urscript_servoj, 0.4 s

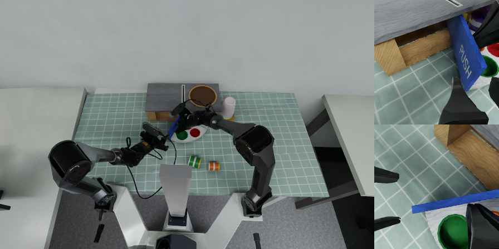R joints 39 109 -68 23 23 -35, 348 14 79, 32 44 -84, 79 -61 -1, 0. L joints -42 87 -19 -19 -33 8, 279 89 92, 72 -45 -53, -52 -85 1, 40. Camera -162 -24 914, 52 0 -85, 3 -100 2
servoj([0.6753, 1.8998, -1.1906, 0.4085, 0.3942, -0.6056]) # right
rq_move(255) # right
servoj([-0.7322, 1.5195, -0.3388, -0.3297, -0.5766, 0.1380]) # left
rq_move(153) # left

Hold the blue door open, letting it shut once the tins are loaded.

servoj([0.6739, 1.8961, -1.1965, 0.4165, 0.3809, -0.6106]) # right
